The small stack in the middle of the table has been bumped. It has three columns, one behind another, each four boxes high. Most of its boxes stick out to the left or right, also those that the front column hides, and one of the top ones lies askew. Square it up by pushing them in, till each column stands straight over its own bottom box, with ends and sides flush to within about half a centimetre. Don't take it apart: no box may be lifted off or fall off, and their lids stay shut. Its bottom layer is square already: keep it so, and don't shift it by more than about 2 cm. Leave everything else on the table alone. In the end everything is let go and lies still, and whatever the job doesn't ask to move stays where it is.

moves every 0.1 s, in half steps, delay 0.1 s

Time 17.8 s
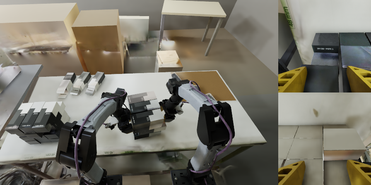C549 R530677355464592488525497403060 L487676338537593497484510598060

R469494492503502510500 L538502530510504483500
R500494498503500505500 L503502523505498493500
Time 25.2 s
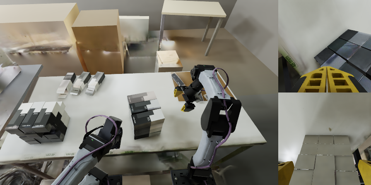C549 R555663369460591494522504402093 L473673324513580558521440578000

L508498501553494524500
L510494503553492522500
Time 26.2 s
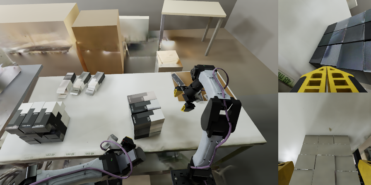C549 R555663369460591494522504402093 L484677322502552585548425545000

L555472522518494488500
L552464519518494484500
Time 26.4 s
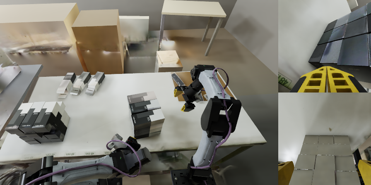C549 R555663369460591494522504402093 L488678323500552586549425545000

L550466517516496488500
L542472516513496492500
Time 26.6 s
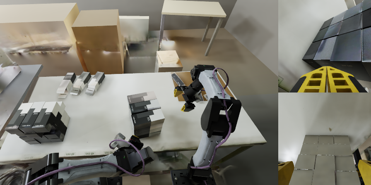C549 R555663369460591494522504402093 L492677324501551586548424544000

L529474512513496492500
L518476517513496492500
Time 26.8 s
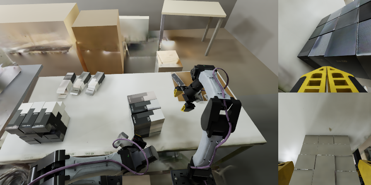C549 R555663369460591494522504402093 L494677325501551586548424544000

L509478520512494490500
L505478523512494490500
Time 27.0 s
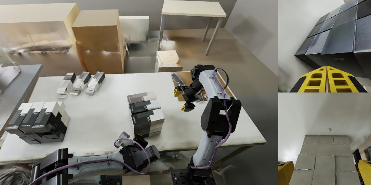C549 R555663369460591494522504402093 L496676326502550587546423543000

L501482524511496493500
L501482524511498495500
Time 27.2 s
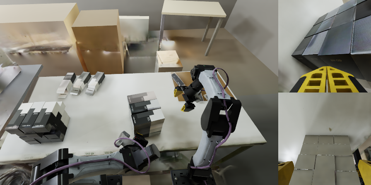C549 R555663369460591494522504402093 L496676327502549587545422543000

L499486522508498497500
L500490514506500499500
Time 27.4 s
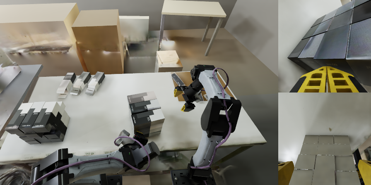C549 R555663369460591494522504402093 L496674329501548588544421542000

L499494508
L499494504
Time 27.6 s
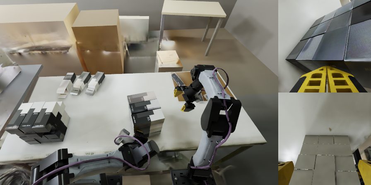C549 R555663369460591494522504402093 L496674330501548588544421542000

L499494504
L497494504507500497500
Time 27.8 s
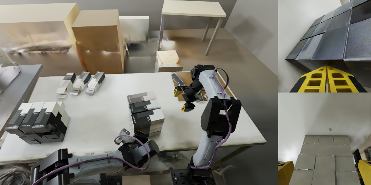C549 R555663369460591494522504402093 L496674330502548588544421542000

L497494504507498497500
L496496501
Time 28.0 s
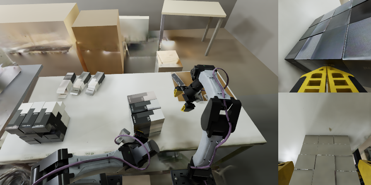C549 R555663369460591494522504402093 L496674330502547588544420541000

L496496501
L496496501
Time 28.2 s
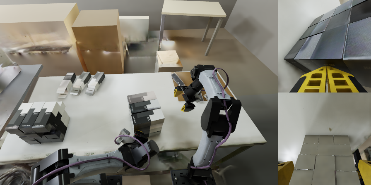C549 R555663369460591494522504402093 L496674330503547588543420541000

L494496501
L494496501
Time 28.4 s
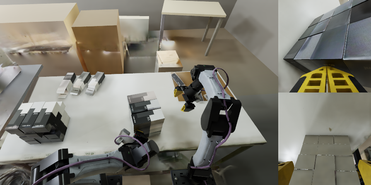C549 R555663369460591494522504402093 L496674330503547588543420541000

L496496501
L496496499
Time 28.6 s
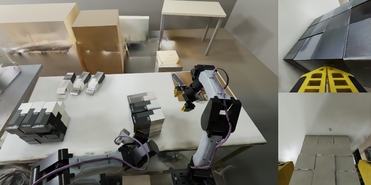C549 R555663369460591494522504402093 L496674330502546589543419541000

hold
hold
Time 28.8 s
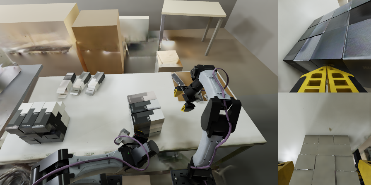C549 R555663369460591494522504402093 L496674330502545589543419540000

hold
hold
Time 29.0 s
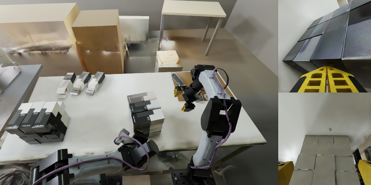C549 R555663369460591494522504402093 L496674330502545589542419540000

hold
L500502488
L501502478
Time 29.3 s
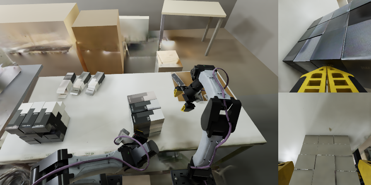C549 R555663369460591494522504402093 L495674330501545589543419540000

L466502471
L432500468
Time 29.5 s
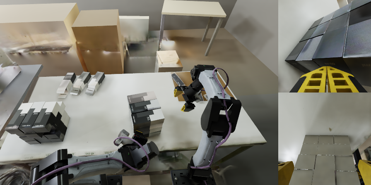C549 R555663369460591494522504402093 L495674329501545589544419540000

L391500470
L372506474
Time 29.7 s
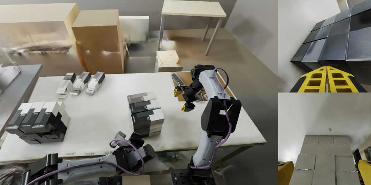C549 R555663369460591494522504402093 L488672325503543590540417539000

L402508494482498501540
L440512508466498497540
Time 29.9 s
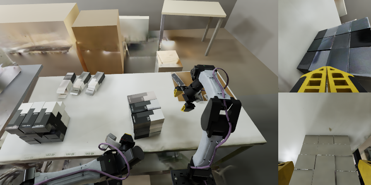C549 R555663369460591494522504402093 L476670325501541591533414538012

L477514517452502493540
L500504516448508481540
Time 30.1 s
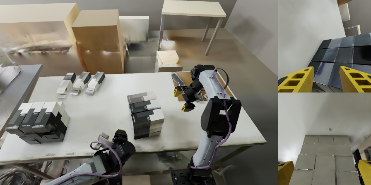C549 R555663369460591494522504402093 L470671327495549587531418548045

L508496515449510473540
L512496514450510469530
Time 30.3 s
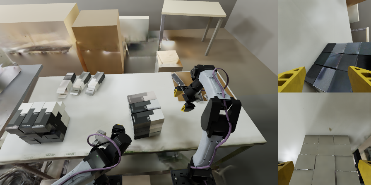C549 R555663369460591494522504402093 L467670329494558581524422558080

L514498514450512467513
L516498514450510465505
